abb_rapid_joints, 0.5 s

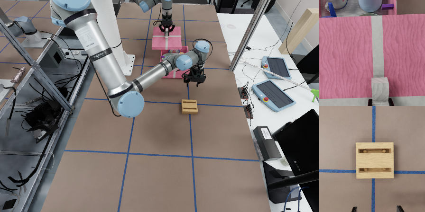R joints 58 -62 93 -93 126 131, 593 -366 165, -1 0 -100, -100 -1 1, 65. L joints -36 -124 -116 -70 -112 27, 408 175 201, 3 3 -100, -100 0 -3, 27. Camera 401 -1120 1004, -2 56 -83, 100 4 0
T_ROB_R: MoveAbsJ [57.8,-61.5,93.2,-93.4,125.7,131.1], vmax, fine, tool0;
T_ROB_R: g_MoveTo 64.6;
T_ROB_L: MoveAbsJ [-36.0,-124.1,-115.7,-70.2,-111.8,26.6], vmax, fine, tool0;
T_ROB_L: g_MoveTo 27.1;

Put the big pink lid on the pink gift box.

T_ROB_R: g_MoveTo 64.8;
T_ROB_L: MoveAbsJ [-34.3,-149.8,-89.4,-71.0,-110.0,24.6], vmax, fine, tool0;
T_ROB_L: g_MoveTo 0.0;
